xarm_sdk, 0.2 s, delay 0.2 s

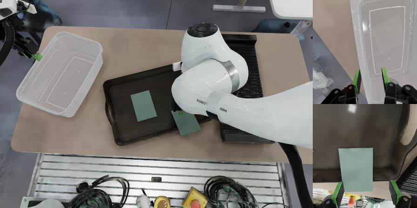R 404 -117 212, -22 -9 -97, 36 -93 0, 88. L 562 470 286, -6 -20 -98, -29 -93 21, 44. Camera 153 2 906, 36 2 -93, 5 -100 0
right.set_servo_cartesian([404.0, -117.4, 211.7, 179.9, 13.6, 20.9])
right.set_gripper_position(850)
left.set_servo_cartesian([561.9, 469.9, 285.5, 168.0, 0.0, -17.5])
left.set_gripper_position(425)

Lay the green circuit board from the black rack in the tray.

right.set_servo_cartesian([393.0, -98.7, 196.0, 180.2, 18.7, 19.1])
left.set_servo_cartesian([569.9, 493.0, 275.0, 167.7, -0.1, -17.8])
